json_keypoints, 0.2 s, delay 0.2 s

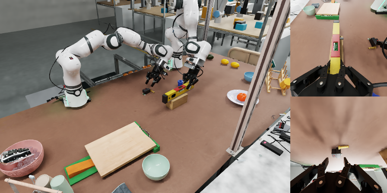R 185 21 64, 8 -70 -71, 99 11 0, 60. L 460 154 117, 2 -57 -82, -100 -1 -2, 33. Camera 1270 -850 857, -67 51 -55, 61 79 -1
{"right": {"points": [175.4, 104.6, 149.5, 145.7, 16.0, 64.2, 225.0, 25.1, 64.5]}, "left": {"points": [457.8, 221.6, 216.2, 433.5, 153.5, 116.7, 487.0, 154.0, 117.7]}}

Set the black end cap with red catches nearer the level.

{"right": {"points": [176.7, 88.5, 121.7, 146.5, -0.4, 36.9, 226.4, 8.6, 37.1]}, "left": {"points": [457.8, 221.4, 216.2, 450.2, 153.6, 117.0, 470.3, 153.8, 117.4]}}
